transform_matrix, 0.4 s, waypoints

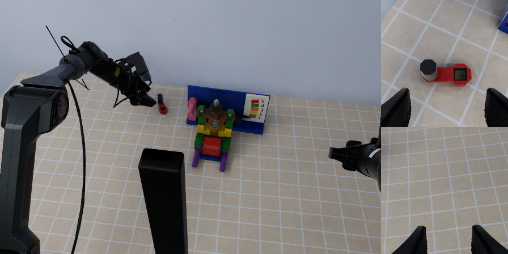R 289 -317 207, 71 -6 -70, -8 -100 0, 36. L 545 181 62, 29 -57 -76, -89 -46 1, 55. Camera -191 -49 766, 67 10 -74, 15 -99 0
right matrix: 0.695 -0.084 0.714 0.289 -0.055 -0.996 -0.063 -0.317 0.717 0.004 -0.698 0.207; gripper: 0.036
left matrix: 0.359 -0.887 0.292 0.545 -0.675 -0.462 -0.575 0.181 0.645 0.009 -0.764 0.062; gripper: 0.055

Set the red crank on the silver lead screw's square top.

right matrix: 0.695 -0.084 0.714 0.289 -0.055 -0.996 -0.063 -0.317 0.716 0.004 -0.698 0.207
left matrix: 0.359 -0.886 0.293 0.553 -0.675 -0.463 -0.574 0.167 0.644 0.009 -0.765 0.040; gripper: 0.072
